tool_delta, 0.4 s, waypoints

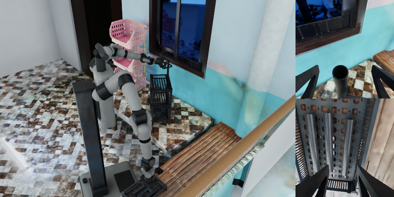R 7 1393 1039, -4 100 5, 72 7 -69, 42. L 187 1010 2000, 92 33 19, 20 -1 -98, 81. Camera 1482, 0 56 83, 100 0 0

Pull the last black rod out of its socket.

R500500500500500500501 L495497499501500500501
